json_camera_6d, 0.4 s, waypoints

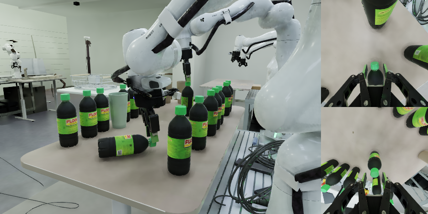R 150 -148 1195, 12 97 21, 1 -21 98, 56. L -26 101 745, 16 95 27, 30 21 -93, 56. Camera 315, 1 -98 -22
{"right": {"position": [0.150, -0.148, 1.195], "rotation": [-0.992, 0.118, 0.039, 0.013, -0.214, 0.977], "gripper": 0.056}, "left": {"position": [-0.026, 0.101, 0.745], "rotation": [0.941, -0.227, 0.252, 0.301, 0.212, -0.930], "gripper": 0.056}}

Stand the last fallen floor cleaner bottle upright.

{"right": {"position": [0.151, -0.130, 1.199], "rotation": [-0.993, 0.110, 0.029, 0.004, -0.218, 0.976], "gripper": 0.016}, "left": {"position": [-0.023, 0.126, 0.753], "rotation": [0.941, -0.226, 0.253, 0.301, 0.213, -0.930], "gripper": 0.016}}
